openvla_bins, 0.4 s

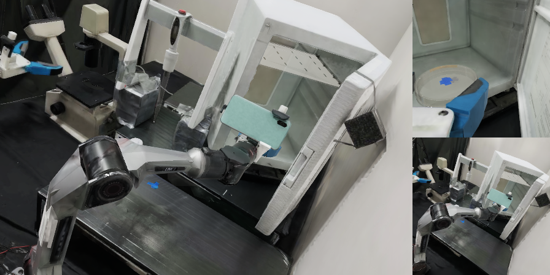R 154 4 951, 42 -20 88, 82 50 -28, 91. Camera 631, 29 -79 -54

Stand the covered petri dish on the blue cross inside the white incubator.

137 123 165 132 120 122 90
